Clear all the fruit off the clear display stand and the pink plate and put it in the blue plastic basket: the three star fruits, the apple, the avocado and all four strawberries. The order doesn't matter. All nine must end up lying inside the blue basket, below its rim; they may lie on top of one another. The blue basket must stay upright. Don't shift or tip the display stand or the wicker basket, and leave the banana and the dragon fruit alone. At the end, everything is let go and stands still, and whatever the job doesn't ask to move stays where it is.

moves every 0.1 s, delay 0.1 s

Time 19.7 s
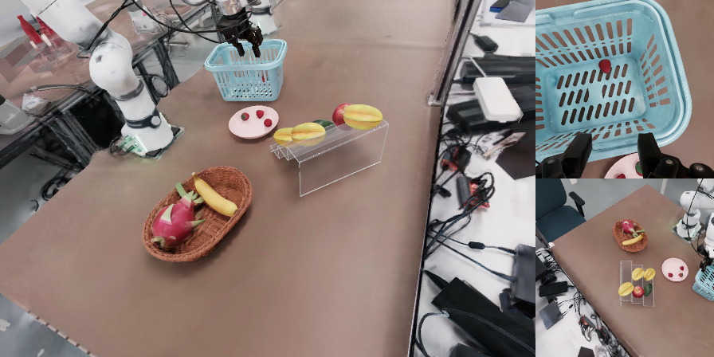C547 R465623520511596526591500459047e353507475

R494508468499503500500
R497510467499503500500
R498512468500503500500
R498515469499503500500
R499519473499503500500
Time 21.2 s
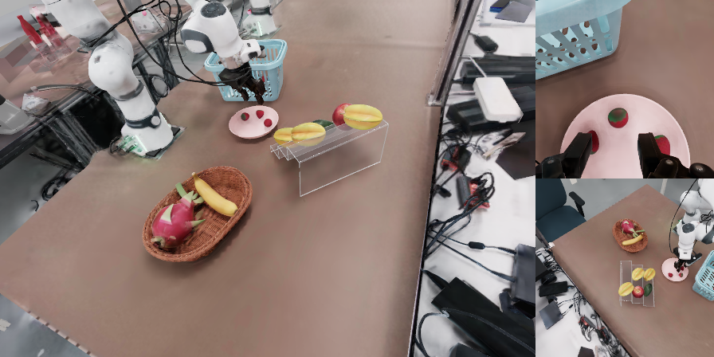C547 R464655493513597522585500447047e371508475

R502508503
R502511503
R502510502
R503506503
R502506502
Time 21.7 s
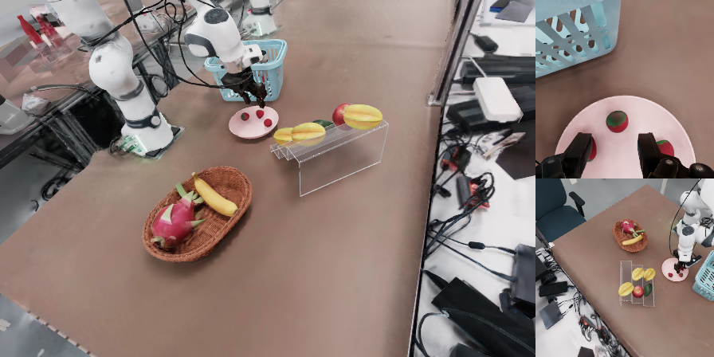C547 R465658494513597522585500447047e376508477

R502507502
R502507502
R502504502
hold
hold
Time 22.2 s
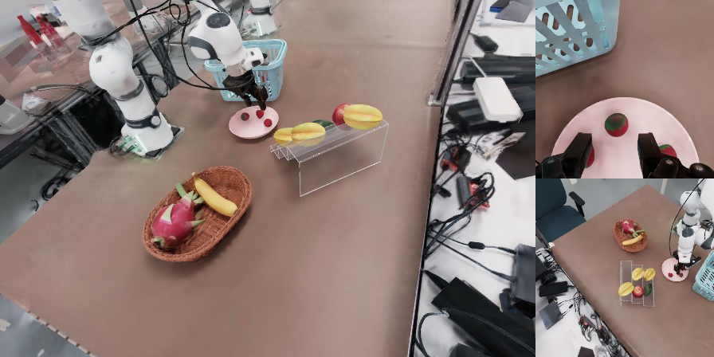C547 R465661495513597522585500447047e380509478

hold
R501502501500498500500
R501505502500496500500
R500508503500495500500
R501508503500495500500
R501507502500495500500
